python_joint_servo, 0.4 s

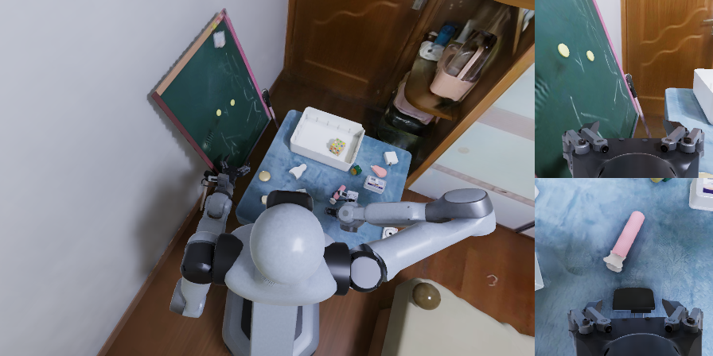R joints -135 -29 58 131 131 11 47, 333 -260 25, 37 -6 -93, -15 -99 0, 85. L joints 76 -75 -28 -115 -13 25 0, 539 202 125, 95 -16 -28, -16 -99 0, 90. Camera -164 29 1289, 46 3 -89, 7 -100 1
right.servo_j([-2.349, -0.512, 1.010, 2.289, 2.283, 0.185, 0.817])
right.gripper.move(0.085)
left.servo_j([1.331, -1.314, -0.494, -2.010, -0.226, 0.439, -0.008])
left.gripper.move(0.090)

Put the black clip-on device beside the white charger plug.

right.servo_j([-2.375, -0.526, 1.019, 2.263, 2.285, 0.196, 0.802])
right.gripper.move(0.034)
